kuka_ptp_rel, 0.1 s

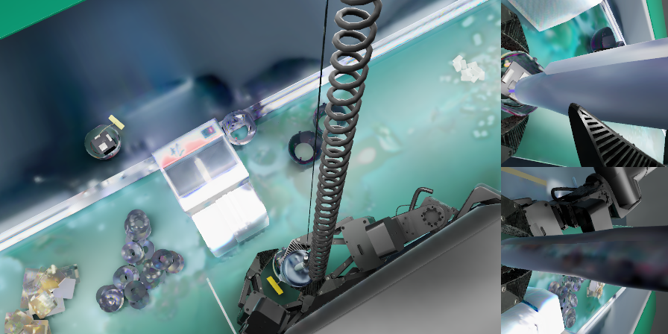R joints 39 -25 12 -114 13 -10 55, 142 -13 142, 10 89 -45, 99 -12 0, 37. L joints 26 27 -38 -91 -8 -9 -11, 158 -42 22, 42 -76 -49, -87 -49 0, 71. Camera 168 50 948, 20 -11 -97, -48 -88 0

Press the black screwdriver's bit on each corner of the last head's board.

R: PTP_REL {A1 0.50, A2 -0.76, A3 -1.08, A4 0.19, A5 -0.99, A6 -0.82, A7 0.34}
R: GRIP(0.0)
L: PTP_REL {A1 -0.05, A2 0.01, A3 0.03, A4 0.00, A5 0.04, A6 0.02, A7 -0.05}
L: GRIP(47.5)
